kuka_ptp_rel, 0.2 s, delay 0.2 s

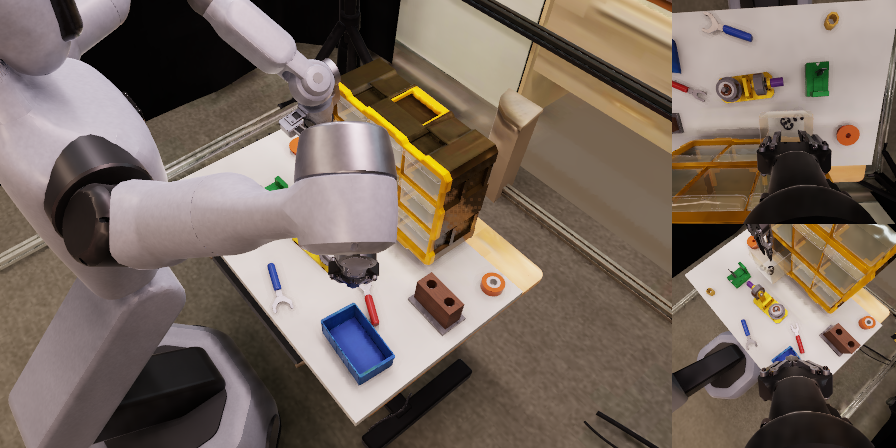R joints -102 -43 31 123 93 -20 -6, 342 -260 170, 17 20 -97, 77 -64 0, 0. L joints 145 71 -79 -80 15 -23 43, 529 78 94, 11 0 -99, 0 100 0, 41. Camera -55 -728 1128, 38 50 -78, 79 -61 0

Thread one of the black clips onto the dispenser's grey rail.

L: PTP_REL {A1 1.19, A2 0.53, A3 0.21, A4 1.07, A5 0.74, A6 0.31, A7 -0.79}
L: GRIP(42.3)
